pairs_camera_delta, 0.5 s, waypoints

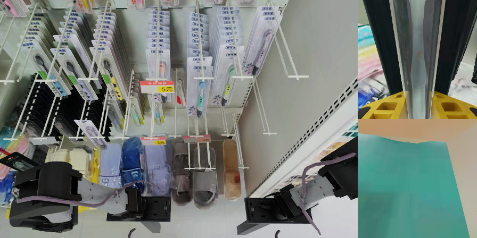R 605 -77 700, 3 -44 90, 100 3 -2, 94. L -474 184 837, -51 -66 55, 85 -48 20, 18. Camera 1371, -2 -49 -87

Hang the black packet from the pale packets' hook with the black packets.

L: position x=-5 y=-5 z=+17 rotation rx=+0.1 ry=+0.5 rz=+4.1 grip=-18
